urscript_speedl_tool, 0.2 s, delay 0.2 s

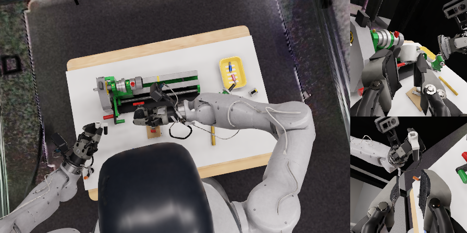R -132 1153 161, -99 8 -14, -3 77 64, 24. L -270 1177 133, 54 -21 82, 66 -50 -56, 17. Camera 1361, 0 99 15, 100 0 0

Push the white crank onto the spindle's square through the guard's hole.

speedl(in_tool([-0.004, 0.002, -0.003, 0.00, 0.00, 0.00]), a=5) # right
rq_move(202) # right
speedl(in_tool([0.012, -0.058, -0.016, -0.14, -0.19, 0.28]), a=5) # left
rq_move(255) # left
